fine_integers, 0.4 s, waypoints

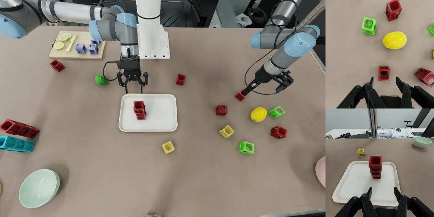R 443 -85 103, 61 0 -79, 0 -100 0, 72. L 427 534 78, 0 1 -100, 60 -80 -1, 72. Camera 804 10 700, -41 7 -91, 5 100 5
44275,-8469,10314,29702,-9,10088,7165,42671,53356,7789,-29716,-9926,18,7207

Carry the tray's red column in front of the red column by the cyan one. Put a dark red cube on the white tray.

50151,-5514,3251,27846,-71,14457,7149,42694,53273,3640,-29725,-9957,6,7197
